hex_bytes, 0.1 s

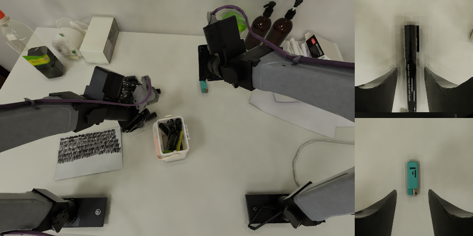R 109 458 369, -7 68 73, 99 -1 11, 45. L -129 541 225, 52 81 29, 49 -1 -87, 38. Camera 564, 0 92 39, 100 -1 0

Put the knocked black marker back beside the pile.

8008008008008008007908008008008068058009F7
